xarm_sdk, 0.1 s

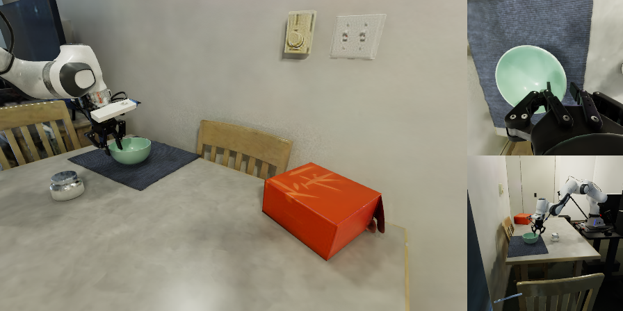R 719 332 76, 14 0 -99, -99 0 -14, 43. Camera 313 -445 414, 77 49 -41, 55 -83 3
arm.set_servo_cartesian([719.5, 332.4, 75.6, -171.9, 0.0, -90.0])
arm.set_gripper_position(415)

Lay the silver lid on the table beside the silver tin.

arm.set_servo_cartesian([677.8, 323.2, 124.9, -173.3, -0.1, -90.0])
arm.set_gripper_position(808)
